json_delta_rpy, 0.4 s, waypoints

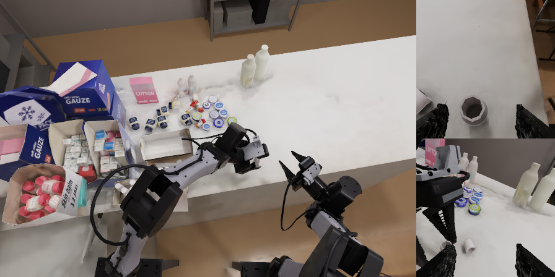R 341 -270 155, 81 58 -12, 59 -77 26, 49. L 370 -184 63, 12 -74 -66, -98 -18 2, 55. Camera 52 -23 878, 44 1 -90, 3 -100 0

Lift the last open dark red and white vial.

{"right": {"position": {"x": -0.1, "y": 0.1, "z": -0.1}, "rotation": {"roll": -0.1, "pitch": 0.0, "yaw": -0.1}, "grip": 0.53}, "left": {"position": {"x": 7.6, "y": -5.5, "z": 7.3}, "rotation": {"roll": 0.0, "pitch": -0.7, "yaw": 2.0}, "grip": 0.60}}
